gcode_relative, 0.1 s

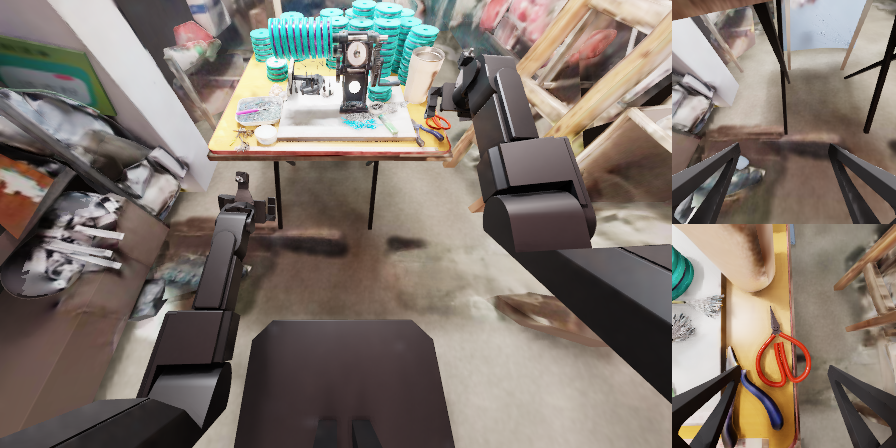R 782 -282 36, 51 1 -86, -4 -100 -4, 99. L 604 272 -122, 82 9 -56, 2 -99 -13, 99. Base. Camera 218 26 401, 50 0 -86, 0 -100 0

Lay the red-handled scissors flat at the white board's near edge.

T1 G91 G1 X0.1 Y-1.3 Z-3.8 A0.2 B0.4 C-0.2 S99.2
